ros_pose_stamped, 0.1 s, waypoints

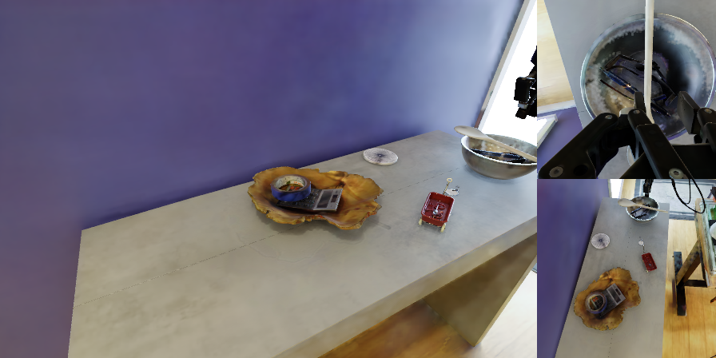R 414 -142 181, 0 0 -100, 24 97 0, 35. Camera 136 757 436, 74 -41 -54, -50 -87 -2
pose: {position: {x: 0.4144, y: -0.1421, z: 0.1807}, orientation: {x: -0.119, y: -0.993, z: -0.001, w: 0.001}}
gripper: {position: 0.0348}

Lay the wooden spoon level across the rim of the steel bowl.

pose: {position: {x: 0.4161, y: -0.1433, z: 0.1797}, orientation: {x: -0.113, y: -0.994, z: 0.000, w: 0.002}}
gripper: {position: 0.0341}
